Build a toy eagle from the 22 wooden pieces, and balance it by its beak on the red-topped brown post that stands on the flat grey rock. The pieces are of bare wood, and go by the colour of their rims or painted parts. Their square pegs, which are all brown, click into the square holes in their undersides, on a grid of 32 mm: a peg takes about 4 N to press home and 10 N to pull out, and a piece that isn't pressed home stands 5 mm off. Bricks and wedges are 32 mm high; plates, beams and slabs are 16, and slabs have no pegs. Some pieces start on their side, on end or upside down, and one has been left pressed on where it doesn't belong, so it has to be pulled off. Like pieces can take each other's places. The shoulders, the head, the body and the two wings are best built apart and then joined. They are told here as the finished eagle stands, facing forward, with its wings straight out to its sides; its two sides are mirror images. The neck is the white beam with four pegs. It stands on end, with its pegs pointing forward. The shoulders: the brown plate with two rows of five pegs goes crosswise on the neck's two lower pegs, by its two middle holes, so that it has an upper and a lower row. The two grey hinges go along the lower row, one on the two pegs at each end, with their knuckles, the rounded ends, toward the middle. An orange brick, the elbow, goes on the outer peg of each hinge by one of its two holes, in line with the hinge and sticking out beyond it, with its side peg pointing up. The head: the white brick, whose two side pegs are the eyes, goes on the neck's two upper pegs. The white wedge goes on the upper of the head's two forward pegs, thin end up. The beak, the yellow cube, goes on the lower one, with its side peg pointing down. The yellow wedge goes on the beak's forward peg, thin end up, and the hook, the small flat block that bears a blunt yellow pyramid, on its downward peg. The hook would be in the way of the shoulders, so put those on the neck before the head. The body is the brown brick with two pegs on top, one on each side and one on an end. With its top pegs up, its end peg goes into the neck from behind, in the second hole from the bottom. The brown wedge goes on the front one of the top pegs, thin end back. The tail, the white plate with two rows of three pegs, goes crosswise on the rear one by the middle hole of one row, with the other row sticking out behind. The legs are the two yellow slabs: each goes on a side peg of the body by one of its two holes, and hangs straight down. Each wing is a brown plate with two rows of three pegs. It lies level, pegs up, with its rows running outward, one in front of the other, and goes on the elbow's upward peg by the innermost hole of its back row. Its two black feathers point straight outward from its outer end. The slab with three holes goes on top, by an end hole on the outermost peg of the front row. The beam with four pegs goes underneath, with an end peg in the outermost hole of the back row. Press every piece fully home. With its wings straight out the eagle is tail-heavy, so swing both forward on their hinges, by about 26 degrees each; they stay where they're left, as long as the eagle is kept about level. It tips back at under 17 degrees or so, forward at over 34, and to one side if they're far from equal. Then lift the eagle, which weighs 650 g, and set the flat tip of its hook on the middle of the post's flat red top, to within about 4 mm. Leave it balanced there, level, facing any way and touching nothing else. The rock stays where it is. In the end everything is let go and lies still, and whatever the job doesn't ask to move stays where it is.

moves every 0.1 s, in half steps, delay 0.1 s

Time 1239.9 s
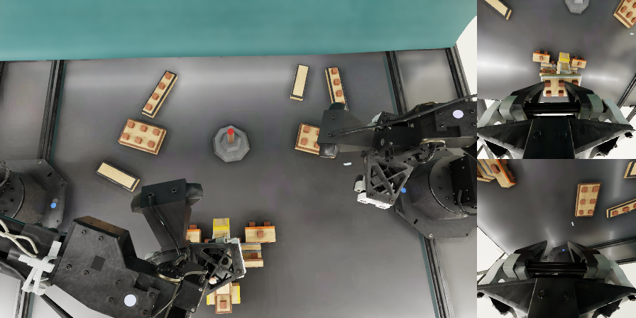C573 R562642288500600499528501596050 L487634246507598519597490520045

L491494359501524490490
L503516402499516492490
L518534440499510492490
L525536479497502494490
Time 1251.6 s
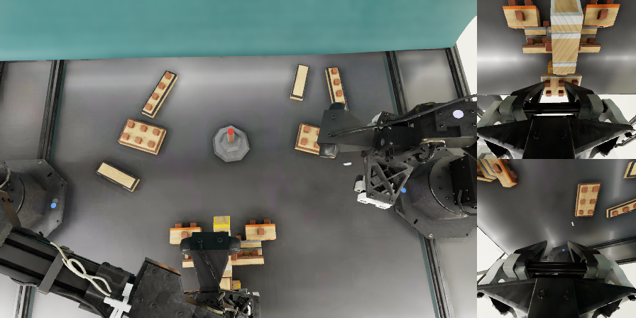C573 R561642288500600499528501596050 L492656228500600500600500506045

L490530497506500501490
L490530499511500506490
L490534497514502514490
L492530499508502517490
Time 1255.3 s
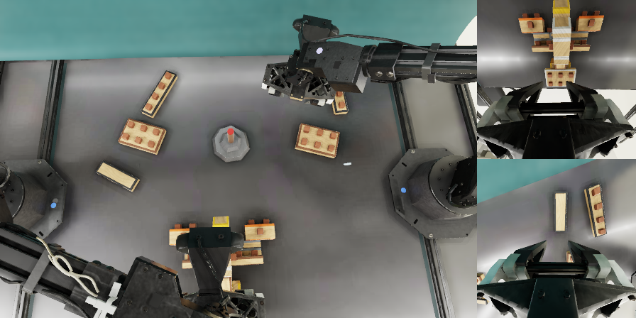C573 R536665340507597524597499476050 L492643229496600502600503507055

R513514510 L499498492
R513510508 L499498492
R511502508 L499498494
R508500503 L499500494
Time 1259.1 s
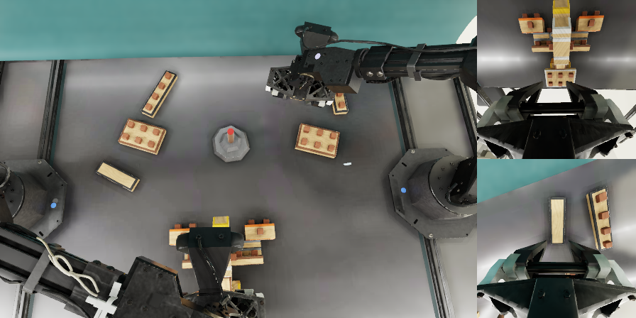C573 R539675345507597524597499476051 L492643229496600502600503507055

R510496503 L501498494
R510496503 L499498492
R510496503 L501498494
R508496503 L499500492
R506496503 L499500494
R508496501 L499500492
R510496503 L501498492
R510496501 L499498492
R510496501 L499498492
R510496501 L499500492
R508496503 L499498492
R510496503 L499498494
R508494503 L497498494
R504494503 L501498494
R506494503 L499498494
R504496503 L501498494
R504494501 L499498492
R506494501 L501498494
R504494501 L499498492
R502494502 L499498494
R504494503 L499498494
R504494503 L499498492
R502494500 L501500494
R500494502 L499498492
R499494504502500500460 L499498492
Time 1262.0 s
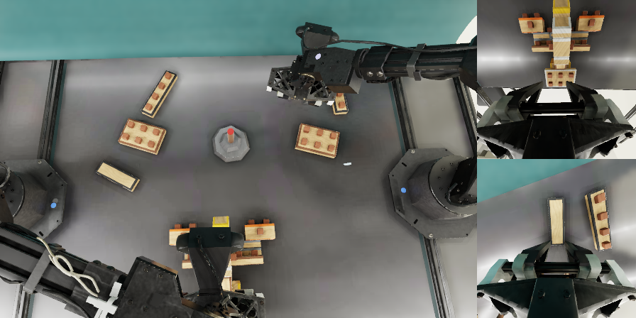C573 R539675345508597524597498476030 L492643229496600502600504507055

R502496500500502500471 L499496494
R500496500 L501498494
R500496502 L501496494
R500494502 L501498496
R499494504 L501496494
R500494502 L503498496
R500496502 L501498494
R500494502 L503498494
R498494502 L503498496
R500494502 L501496494
R500494502 L501498494
R500496502 L501498494
R500494502 L501496496
R500496502 L501498496
R498494502 L501498494
R498496502 L501498494
R497494504 L501498496
R500496502 L503498496
R498496502 L501498494
R498496502
R496496501 L501498496
R498494502 L501498496
R500496502 L501498496
R498496502 L501500496
R498496502 L501498496
R498494502 L501498496
R498494502
R498496502 L501496494
R500496502 L501498496
R498496502 L501498496
R497466495502492502490 L501498496
R495438489502484500490 L503496496
R492420467504458503490 L503496496
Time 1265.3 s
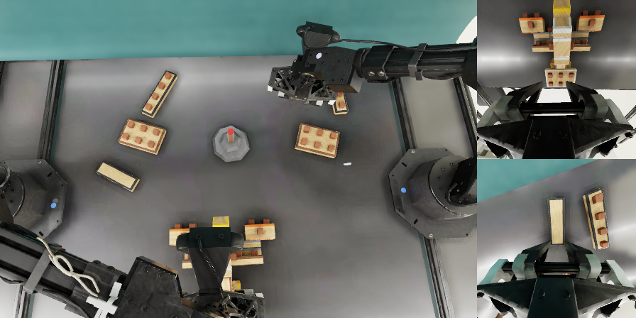C573 R540673344508597524597497477030 L492643229496600502600504507055

R487418444504434503490 L501498494
R486436423506422503490 L501496496
R493452418508418501490 L501498496
R498468423508418499490 L501498496
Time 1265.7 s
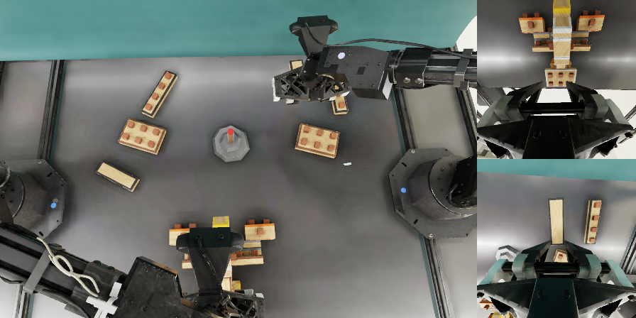C573 R539659334496596528598498522030 L492643229496600502600504507055

R502472426510420499490 L503498496
R506476426512420502490 L502498498
R508482424512420502490 L503498496
R510484427514420500490 L501498496
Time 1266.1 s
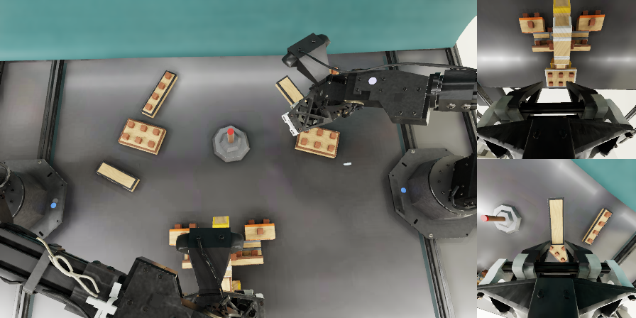C573 R540654322481594529575495566030 L492643229496600502600504507055

R514488427516420500490 L503498496
R515494433518424502490 L503500496
R517502438516430502490 L503498496
R516530460510454499490 L502496498
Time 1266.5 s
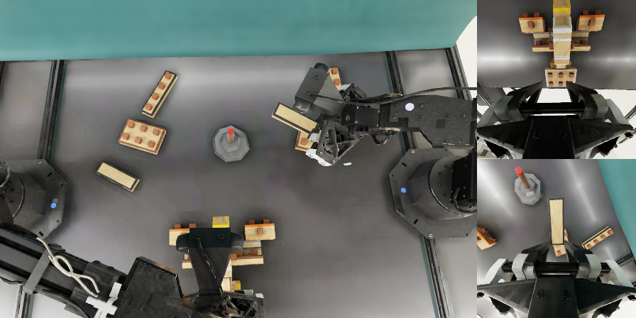C573 R543652311467591526537487592030 L492643229496600502600504507055

R511552481506474501490 L503498496
R506556499504486501490
R505554505500492498490
R503542508
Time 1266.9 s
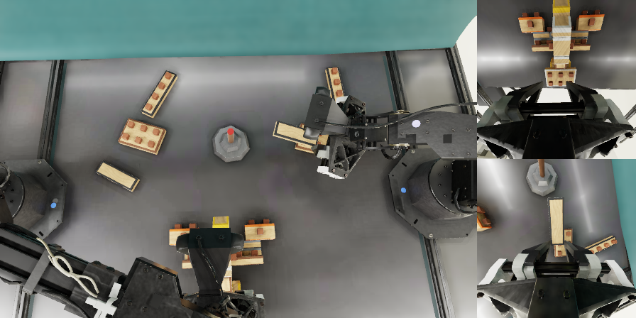C573 R544659310463589525527484595030 L492643229496600501600504506055

R507538507
R505530505
R506524503
R506518499
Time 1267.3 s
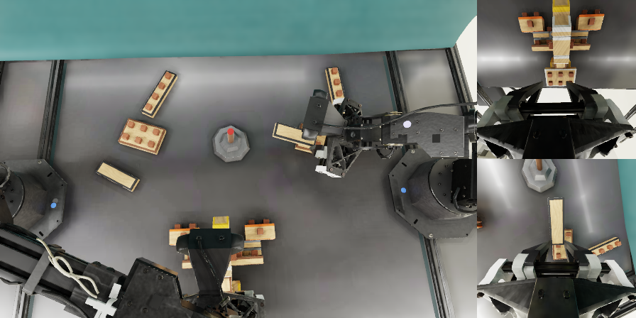C573 R544662311463590525526484595030 L492643229496600501600504506055

R506514499
R505512497
R503512496
R505512497
R502510498
R505510497
R505510497
R505510497
R502510498
R504512499
R504510499
R502510498
R503510496
R502510498
R502510498
R504510499
R505510497
R504510499
R503508496
R505512497
R505510497
R502508498
R504510499
R505510497
R504516499498502498490
R506522499498504498490
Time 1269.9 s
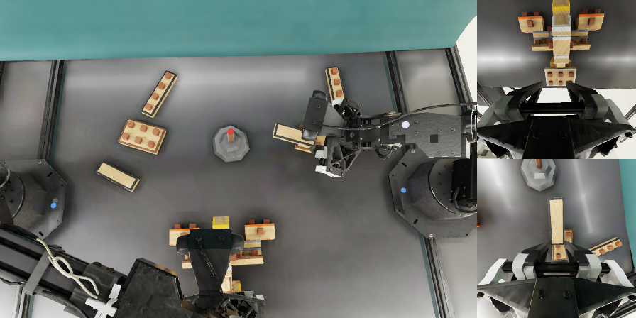C573 R544663312463590525526484595030 L492643229496600501600504506055

R508526497496506497490
R504526499496506497490
R508524497497504495490
R506520499
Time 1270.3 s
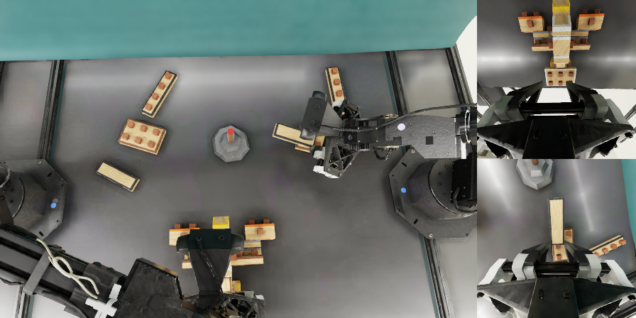C573 R544665312464590526530485594030 L492643229496600501600504506055

R508522499
R506522499
R506522499
R506520499
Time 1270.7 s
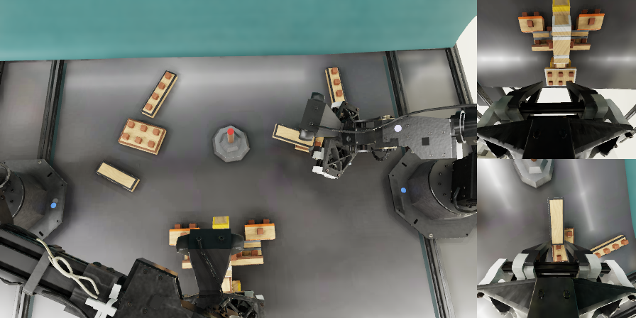C573 R545667312465590526530485594030 L492643229496600501600504506055

R506518499
R506518497
R506516497
R508518497
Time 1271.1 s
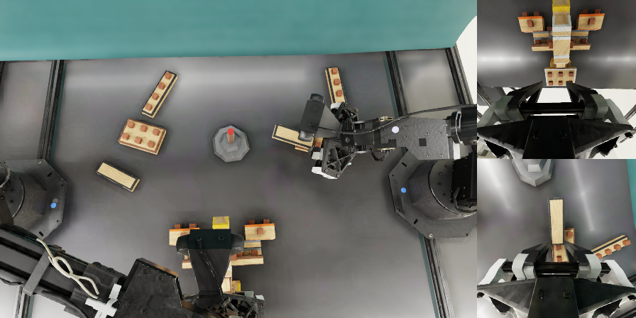C573 R545668312465590526530485594030 L492643229496600501600504506055

R506518497
R506516497
R500500500500500500490
hold
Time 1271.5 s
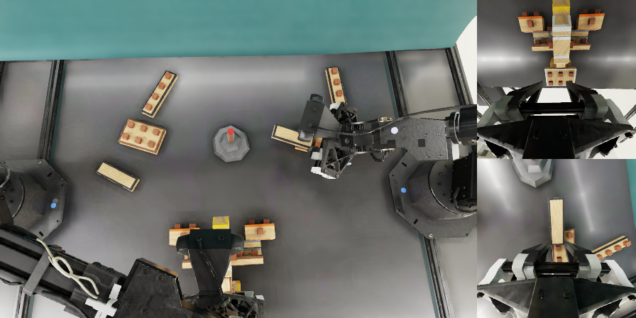C573 R544669312464590526530485594030 L492643229496600501600504506055

hold
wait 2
R506504499
R514508498499500496490
R514512502
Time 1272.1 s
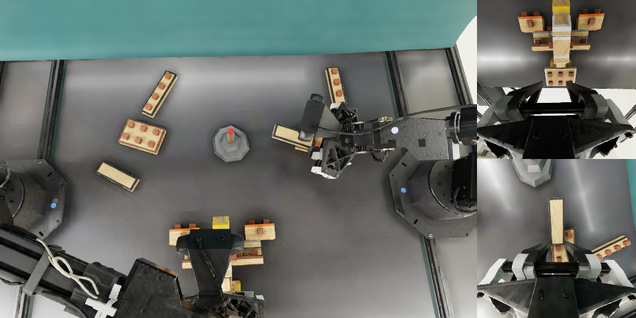C573 R545669312464590526530485594030 L492643229496600501600504506055

R513514506
R507512505
R507512505
R506512501498500498490
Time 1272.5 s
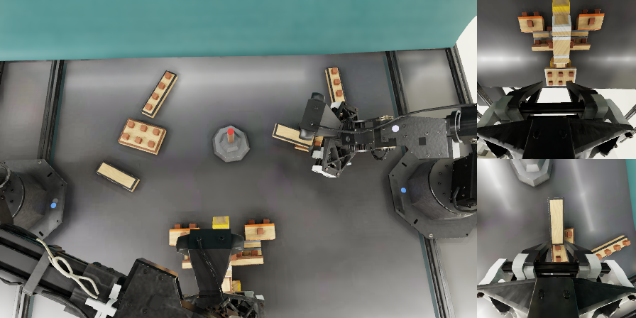C573 R545669313464590526530485594030 L492643229496600501600504506055

R498508500
R498508500
R498506500
R498506500
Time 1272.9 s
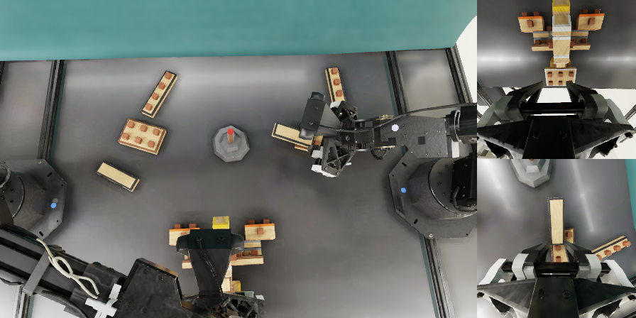C573 R544669313463589526530485594030 L492643229496600501600504506055

R500504500497498495490
R502504502493498493490
R498506502489500492490
R500510502485504492490
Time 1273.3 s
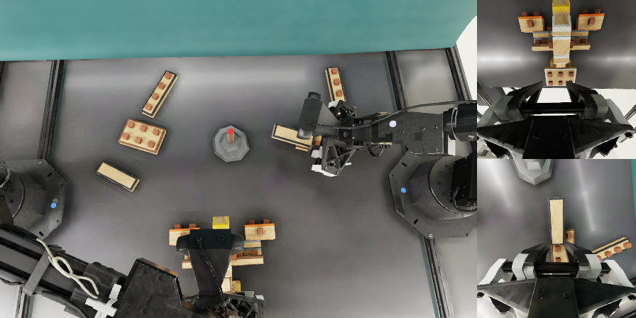C573 R544669313466591523527486595030 L492643229496600501600504506055

R500508502483504490490
R498504502483502490490
R500504502481502489490
R500502498481502489490
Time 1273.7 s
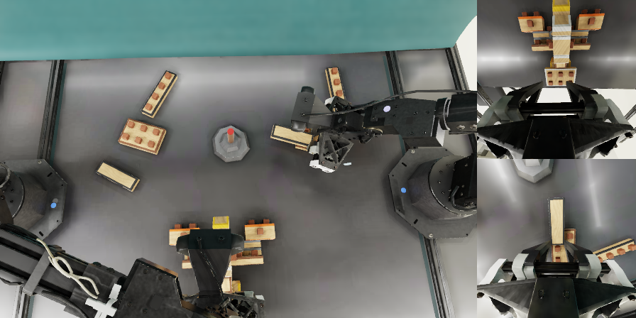C573 R544670314471595515526493596030 L492643228496600501600504506055

R498502500483504492490
R501506496487502492490
R501508496491502495490
R501508494495500495490
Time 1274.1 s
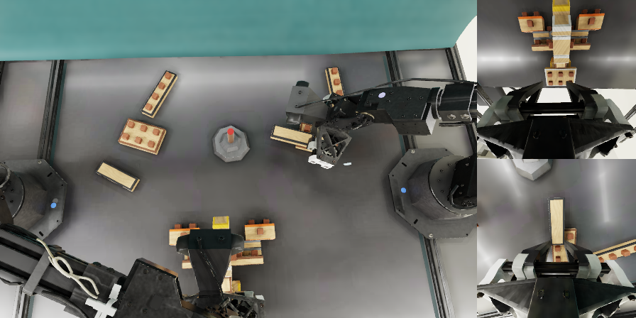C573 R544670314475597507527500596030 L492643228496600501600504506055

R501506494
R501504494
R501504494
R501504496
R499502496
R500500500500500500490
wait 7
R502504498
R500506500
R503512496
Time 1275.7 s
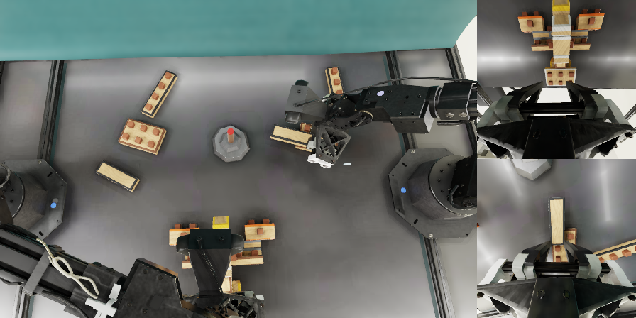C573 R544670314475597506527501596030 L492643228496600501600504506055

R506514497498500498490
R509518495
R511520493497500494490
R511516495501500496490
